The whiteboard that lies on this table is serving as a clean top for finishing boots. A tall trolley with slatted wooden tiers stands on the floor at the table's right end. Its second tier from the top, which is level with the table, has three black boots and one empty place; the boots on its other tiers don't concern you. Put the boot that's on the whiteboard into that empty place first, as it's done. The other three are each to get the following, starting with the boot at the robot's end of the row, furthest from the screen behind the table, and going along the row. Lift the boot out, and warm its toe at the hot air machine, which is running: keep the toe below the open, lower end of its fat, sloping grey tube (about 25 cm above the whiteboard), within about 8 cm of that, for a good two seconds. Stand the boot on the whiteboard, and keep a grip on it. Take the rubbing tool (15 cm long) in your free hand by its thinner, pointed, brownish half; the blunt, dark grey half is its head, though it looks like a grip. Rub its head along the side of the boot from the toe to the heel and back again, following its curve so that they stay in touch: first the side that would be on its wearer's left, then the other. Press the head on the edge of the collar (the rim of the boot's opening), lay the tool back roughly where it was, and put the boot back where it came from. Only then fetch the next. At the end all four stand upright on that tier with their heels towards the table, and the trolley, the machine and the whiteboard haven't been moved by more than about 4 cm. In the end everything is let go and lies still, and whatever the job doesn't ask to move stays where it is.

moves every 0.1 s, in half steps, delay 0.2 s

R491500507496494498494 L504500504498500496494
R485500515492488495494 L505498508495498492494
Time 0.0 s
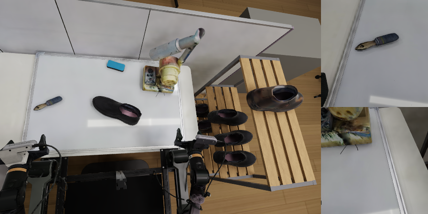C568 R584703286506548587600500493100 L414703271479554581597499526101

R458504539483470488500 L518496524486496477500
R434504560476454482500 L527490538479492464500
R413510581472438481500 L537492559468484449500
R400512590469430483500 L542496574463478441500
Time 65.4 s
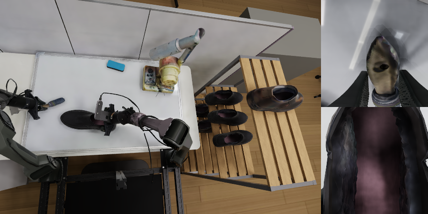C568 R478748301446584507505496600075 L399764320537592513458504590025

R503504510498508502490 L473500508503494506490
R503504510500506500490 L473500508505494507490
R505504510500506500490 L473500508505494507490
R503502510498508502490 L479500508504496504490
R503504510498508502490 L487500507
R503504510498508500490 L493498505
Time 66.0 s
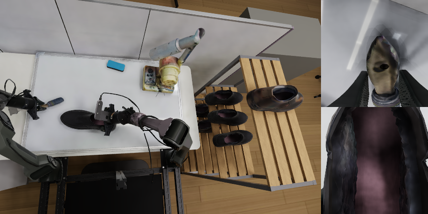C568 R478748301446584506505496600075 L397764320536592514456503590025

R503504510500506500490
R503502510498508502490
R503504510498508502490
R503504510498508500490 L502500498500502500531
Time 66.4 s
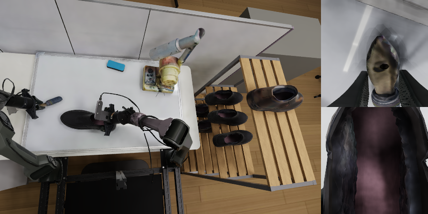C568 R478748301446584506505496600075 L396764321534593516455502589025

R505504510500506500490 L502500498500502500531
R503502510498508502490 L502500498500500500525
R503504510498508502490 L500498498500500500506
R503500510498508500490 L498490496
R503498510500506500490 L494480495
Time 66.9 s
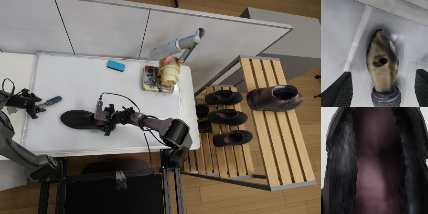C568 R478748301446584506505496600075 L396764321534593516455501589055

R503482508498506502490 L485454489500496500500
R501466506 L477432484500494498500
R501442506500504502490 L474414478498490498500
R497418506 L472410473498488498500
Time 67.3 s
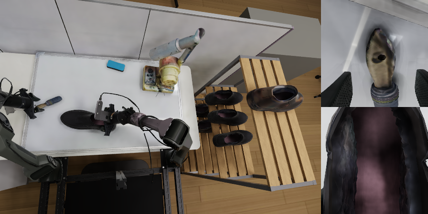C568 R478748301446584506506496600075 L394760320534593517454500589055

R491402507503500508490 L482428476496490498500
R479390512505504514490 L490450481496492498500
R468394519506506521490 L497472488
R460398527510510525490 L501486492
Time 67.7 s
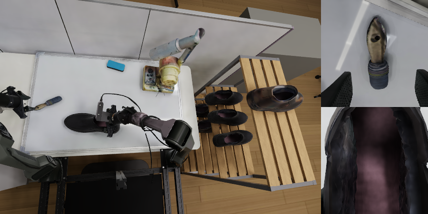C568 R484746298454589501501500600075 L389748318533593519449500586055

R453404536514512527490 L503492494
R450406540513512529490 L504492496
R448408542513512531490 L504492496
R448408542513514533490 L504492496
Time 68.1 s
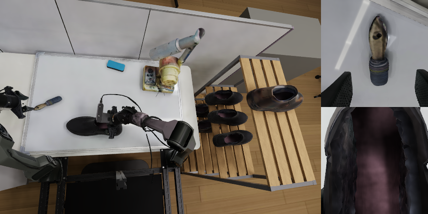C568 R486744296459591498499502600075 L388746317533593519448501586055

R448410544515514533490 L502494496
R448410544515514533490
R452420540513512531490
R463440533510510523490
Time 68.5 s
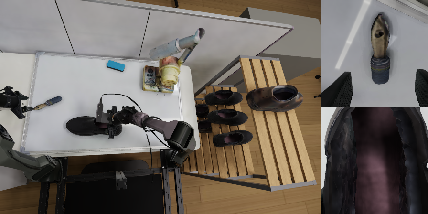C568 R485741296457590499499501600075 L389745316533593518448502585055

R478468518505506514490
R493490509502504504490
hold
R502504502
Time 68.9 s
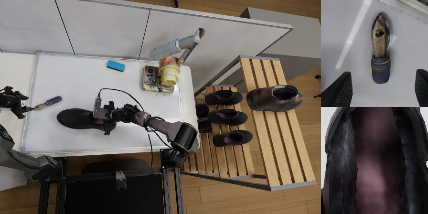C568 R479733300447584505503496600075 L389745316533593518448502585055

R502504502
hold
hold
hold
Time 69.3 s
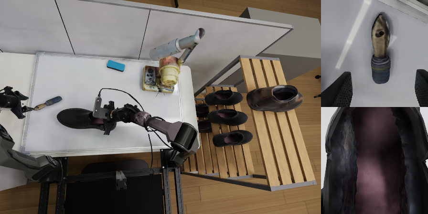C568 R479733300447584505504497600075 L389745316533593518448502585055

hold
hold
hold
hold
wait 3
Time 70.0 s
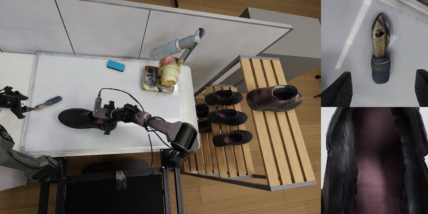C568 R479733300447584505504496600075 L389745316533593518448502585055

hold
hold
hold
hold
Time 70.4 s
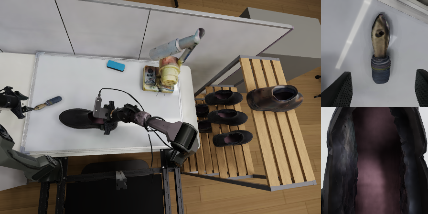C568 R479733300447585505504496600075 L389745316533593518448502585055

hold
hold
hold
hold
hold
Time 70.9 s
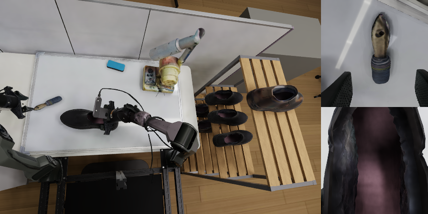C568 R479733300447585505504496600075 L389745316533593518448502585055

R508494501500502500490
R518488504498504500490
R547470510496512502490
R575452515494518501490
R605436515492526501490
R619430514490532501490
R631432512492534503490
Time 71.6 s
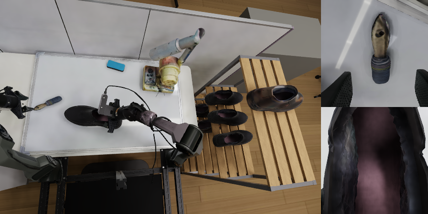C568 R486728303446584508512498599075 L389745316533593518448502585055

R635434512494536503490
R636438510498538504490
R634438508502540504490
R634442506503542506490
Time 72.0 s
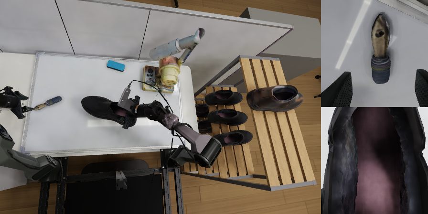C568 R506715307446582517532501595075 L389745316533593518448502585055

R636442506507544507490
R634446504510548505490
R634450502512552505490
R633456500512556505490
